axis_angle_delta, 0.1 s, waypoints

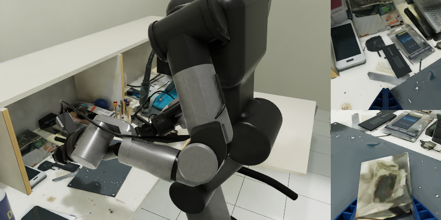R 320 56 13, 57 68 -46, 77 -64 0, 56. L 342 304 147, 76 -24 -60, -28 -96 3, 0. Camera -274 761 702, 44 -76 -48, -86 -50 2

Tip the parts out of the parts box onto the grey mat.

right position: 0.0 -0.1 -0.1; rotation: -0.99 -0.01 -0.12 0.3; gripper: 1.5
left position: 0.0 0.0 0.0; rotation: -0.84 -0.16 0.51 0.3
